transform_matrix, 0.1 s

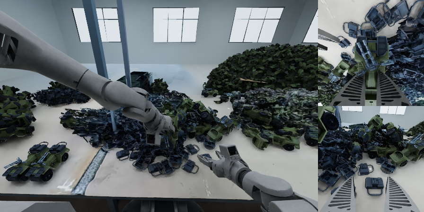R 228 -227 83, 85 12 -51, 19 -98 7, 90. L 292 -30 179, 55 -37 -75, 34 92 -21, 29. Base. Camera -241 26 605, 89 0 -46, 0 -100 0
right matrix: 0.491 0.187 0.851 0.228 0.156 -0.980 0.125 -0.227 0.857 0.071 -0.511 0.083; gripper: 0.090
left matrix: -0.762 0.343 0.549 0.292 0.142 0.916 -0.374 -0.030 -0.632 -0.207 -0.747 0.179; gripper: 0.029
base: 0.000 0.000 0.000

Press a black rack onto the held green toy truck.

right matrix: 0.509 0.175 0.843 0.234 0.135 -0.983 0.123 -0.234 0.850 0.051 -0.524 0.082; gripper: 0.089
left matrix: -0.745 0.377 0.550 0.292 0.175 0.907 -0.384 -0.031 -0.643 -0.190 -0.742 0.181; gripper: 0.000
